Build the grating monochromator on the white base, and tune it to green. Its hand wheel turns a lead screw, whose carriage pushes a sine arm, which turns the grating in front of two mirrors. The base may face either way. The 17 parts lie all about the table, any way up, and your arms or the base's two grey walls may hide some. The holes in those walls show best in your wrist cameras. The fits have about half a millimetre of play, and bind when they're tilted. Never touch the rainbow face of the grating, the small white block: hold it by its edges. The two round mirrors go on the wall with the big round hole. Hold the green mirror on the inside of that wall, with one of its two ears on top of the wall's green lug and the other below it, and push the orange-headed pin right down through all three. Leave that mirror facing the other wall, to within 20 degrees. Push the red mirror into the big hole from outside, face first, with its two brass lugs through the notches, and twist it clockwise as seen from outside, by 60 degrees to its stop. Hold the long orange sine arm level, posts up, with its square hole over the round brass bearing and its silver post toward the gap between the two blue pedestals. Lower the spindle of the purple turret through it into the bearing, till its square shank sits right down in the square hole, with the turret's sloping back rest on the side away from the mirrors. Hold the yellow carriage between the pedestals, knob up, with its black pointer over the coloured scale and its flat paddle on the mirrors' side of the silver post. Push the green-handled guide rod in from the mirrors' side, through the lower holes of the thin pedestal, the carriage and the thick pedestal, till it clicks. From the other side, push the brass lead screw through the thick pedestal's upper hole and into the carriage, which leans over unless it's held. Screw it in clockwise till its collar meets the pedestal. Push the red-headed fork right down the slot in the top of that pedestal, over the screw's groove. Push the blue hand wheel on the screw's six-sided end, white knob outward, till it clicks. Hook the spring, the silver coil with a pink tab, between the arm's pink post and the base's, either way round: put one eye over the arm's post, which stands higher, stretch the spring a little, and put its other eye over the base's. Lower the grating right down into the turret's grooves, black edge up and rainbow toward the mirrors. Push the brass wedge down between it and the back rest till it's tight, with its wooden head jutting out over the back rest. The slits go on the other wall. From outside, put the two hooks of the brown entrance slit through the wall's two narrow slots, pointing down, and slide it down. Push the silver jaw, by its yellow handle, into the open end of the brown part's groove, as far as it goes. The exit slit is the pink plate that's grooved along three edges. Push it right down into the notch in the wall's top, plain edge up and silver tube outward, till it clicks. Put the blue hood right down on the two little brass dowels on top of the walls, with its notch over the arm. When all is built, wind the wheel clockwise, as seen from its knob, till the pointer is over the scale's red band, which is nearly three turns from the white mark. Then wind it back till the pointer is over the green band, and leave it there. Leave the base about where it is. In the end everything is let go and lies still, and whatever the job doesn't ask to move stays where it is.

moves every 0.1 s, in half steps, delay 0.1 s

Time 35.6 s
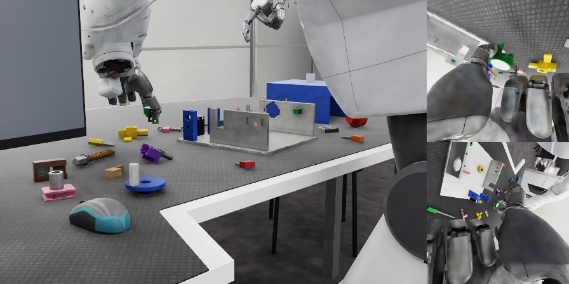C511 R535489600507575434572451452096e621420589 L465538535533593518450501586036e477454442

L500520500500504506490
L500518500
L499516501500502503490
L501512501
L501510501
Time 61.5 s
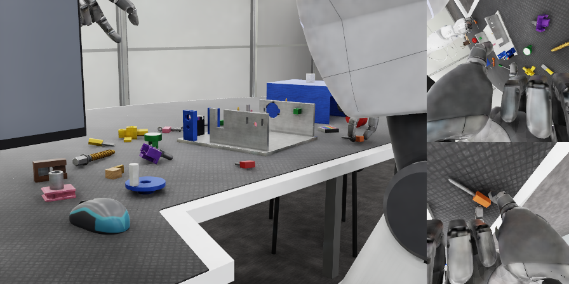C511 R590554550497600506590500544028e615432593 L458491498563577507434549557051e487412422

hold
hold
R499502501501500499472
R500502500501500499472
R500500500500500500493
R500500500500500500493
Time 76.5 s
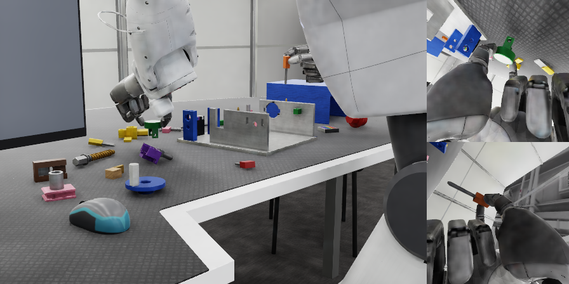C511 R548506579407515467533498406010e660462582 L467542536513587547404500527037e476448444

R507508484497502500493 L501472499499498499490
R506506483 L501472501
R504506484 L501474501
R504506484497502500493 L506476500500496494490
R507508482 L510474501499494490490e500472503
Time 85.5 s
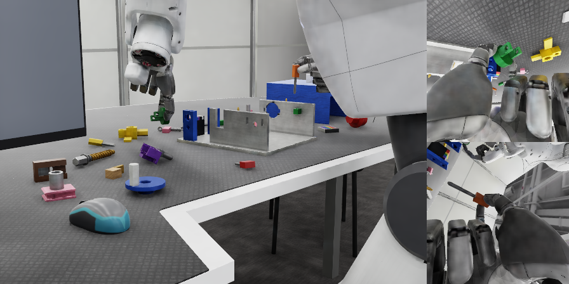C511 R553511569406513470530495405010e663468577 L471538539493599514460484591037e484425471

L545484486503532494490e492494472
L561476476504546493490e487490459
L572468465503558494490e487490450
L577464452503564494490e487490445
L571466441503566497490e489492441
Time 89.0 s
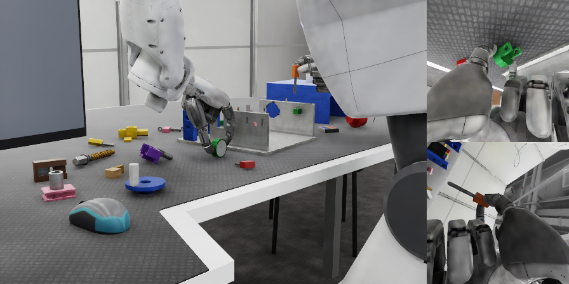C511 R553511569406513470530495405010e663468577 L499552514510599513557484581037e477443453

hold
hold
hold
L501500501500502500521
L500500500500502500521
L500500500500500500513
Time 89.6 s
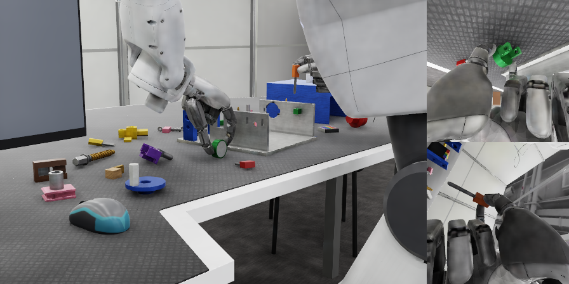C511 R553511569406513470530495405010e663468577 L499552515510599513557484581045e477443453

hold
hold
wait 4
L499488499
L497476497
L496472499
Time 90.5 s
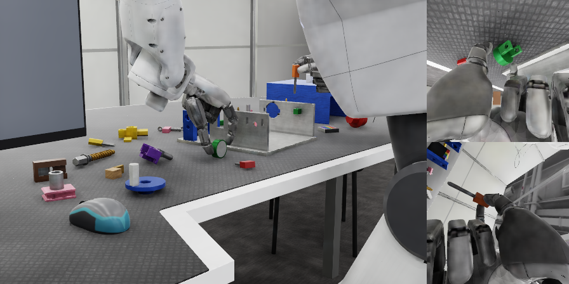C511 R553511569406513470530495405010e663468577 L499550514510599513557484580052e477442453

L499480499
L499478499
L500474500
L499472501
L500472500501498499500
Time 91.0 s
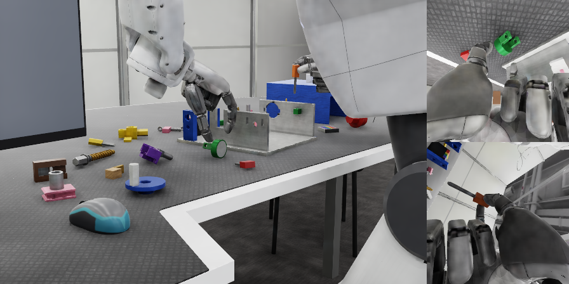C511 R553511569406513470530495405010e663468577 L499544514510599513557484580052e477438449

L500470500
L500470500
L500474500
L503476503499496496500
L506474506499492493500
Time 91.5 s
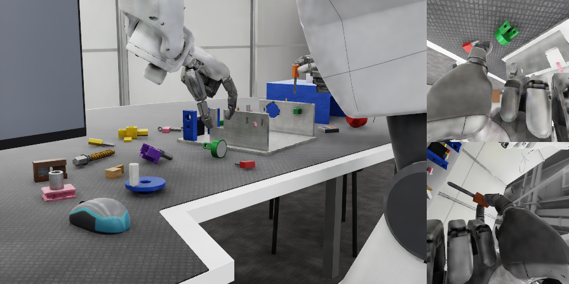C511 R553511569406513470530495405010e663468577 L499537514511599513556483581052e477433446

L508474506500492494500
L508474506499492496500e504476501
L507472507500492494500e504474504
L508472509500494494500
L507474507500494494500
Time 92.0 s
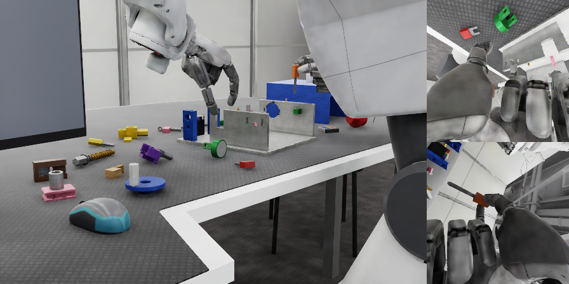C511 R553511569406513470530495405010e663468577 L501530515515598513549481585052e477429444

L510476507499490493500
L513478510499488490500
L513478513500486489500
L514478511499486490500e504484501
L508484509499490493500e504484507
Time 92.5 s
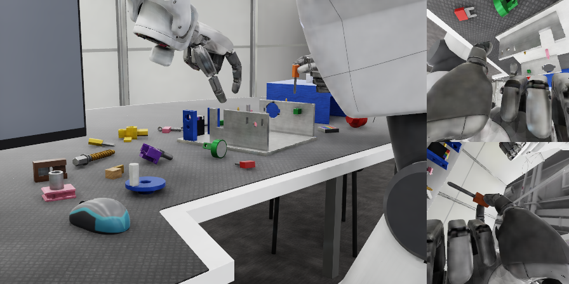C511 R553511569406513470530495405010e663468577 L505524517522596514538478590052e478427442

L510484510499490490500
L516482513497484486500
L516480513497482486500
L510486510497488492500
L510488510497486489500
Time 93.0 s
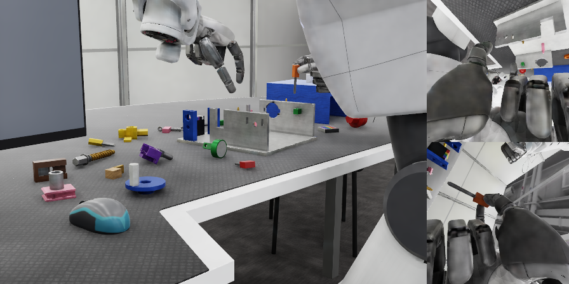C511 R553511569406513470530495405010e663468577 L508520520530594515524477595052e478426441

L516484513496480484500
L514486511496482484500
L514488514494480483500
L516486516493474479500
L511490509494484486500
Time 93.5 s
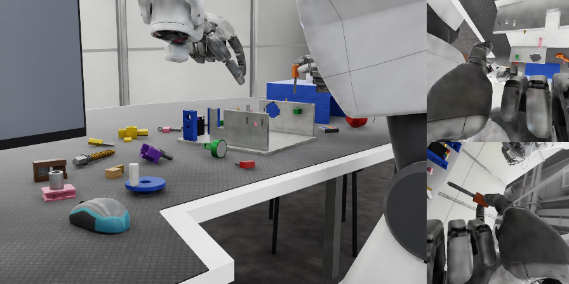C511 R553511569406513470530495405010e663468577 L512516523541590517503480598052e478427439

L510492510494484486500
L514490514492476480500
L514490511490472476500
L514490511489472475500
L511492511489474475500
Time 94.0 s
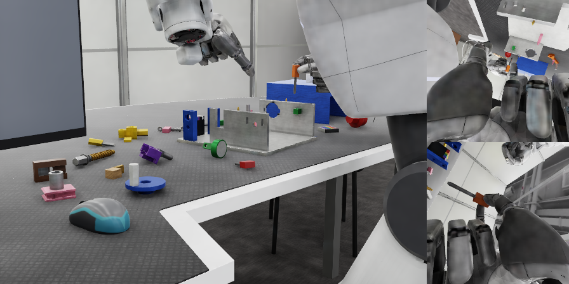C511 R553511569406513470530495405010e663468577 L516514526553582521479489597052e478429437

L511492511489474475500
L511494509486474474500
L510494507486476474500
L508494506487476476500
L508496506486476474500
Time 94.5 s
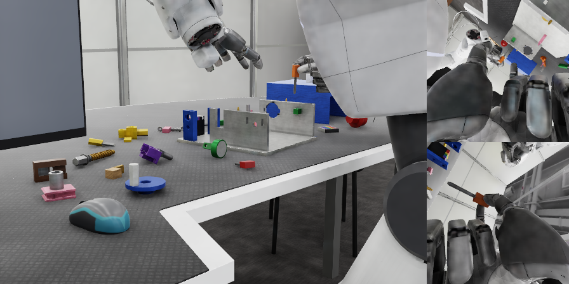C511 R553511569406513470530495405010e663468577 L520511529566571526456508589052e478432435

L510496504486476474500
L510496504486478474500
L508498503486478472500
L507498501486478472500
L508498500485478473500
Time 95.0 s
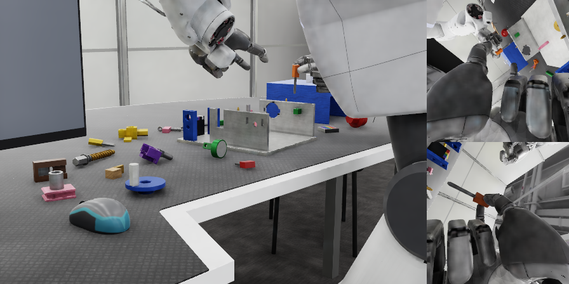C511 R553511569406513470530495405010e663468577 L523510530576556533443532576052e478435432

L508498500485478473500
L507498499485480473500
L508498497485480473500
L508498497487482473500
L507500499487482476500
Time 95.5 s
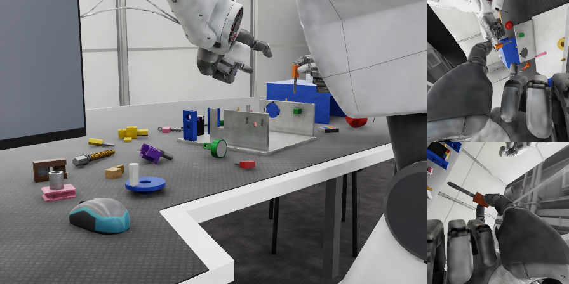C511 R553511569406513470530495405010e663468577 L525509530581541541442557558052e478438430

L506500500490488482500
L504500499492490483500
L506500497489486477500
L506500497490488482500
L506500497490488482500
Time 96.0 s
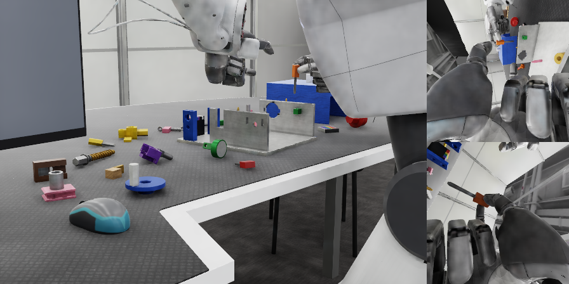C511 R553511569406513470530495405010e663468577 L527509530583530548448573544052e478440428

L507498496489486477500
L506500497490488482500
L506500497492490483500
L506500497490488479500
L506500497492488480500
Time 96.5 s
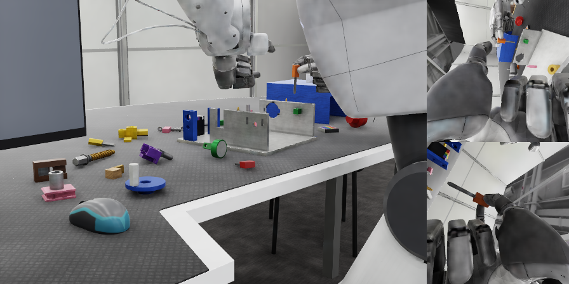C511 R553511569406513470530495405010e663468577 L528508529581519555458585532052e478442426

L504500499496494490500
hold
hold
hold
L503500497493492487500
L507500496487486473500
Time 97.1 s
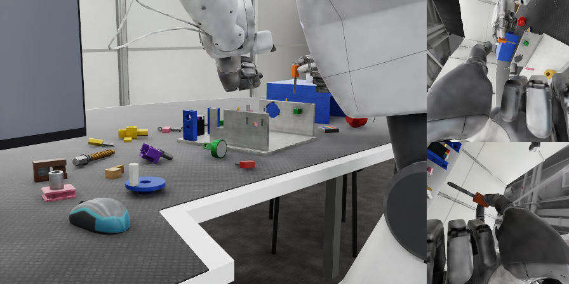C511 R553511569406513470530495405010e663468577 L529508529580515558464590527052e479443425

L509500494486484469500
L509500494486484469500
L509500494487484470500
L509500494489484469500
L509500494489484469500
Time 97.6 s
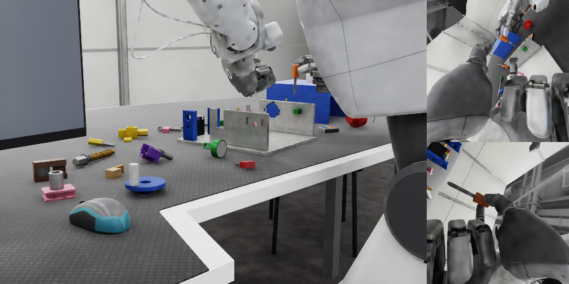C511 R553511569406513470530495405010e663468577 L531508528573501569489599511052e479445423

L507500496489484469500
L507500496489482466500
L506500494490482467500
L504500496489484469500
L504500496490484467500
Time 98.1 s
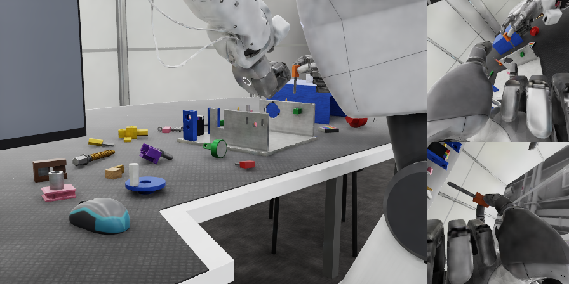C511 R553511569406513470530495405010e663468577 L532508527559488580518598501052e480448421

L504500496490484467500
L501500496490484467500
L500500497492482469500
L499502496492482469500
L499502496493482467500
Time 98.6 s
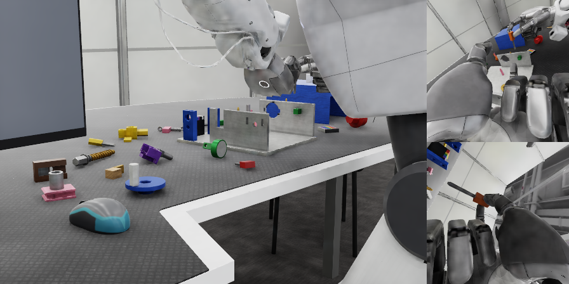C511 R553511569406513470530495405010e663468577 L532508526540481589547588498052e481450419

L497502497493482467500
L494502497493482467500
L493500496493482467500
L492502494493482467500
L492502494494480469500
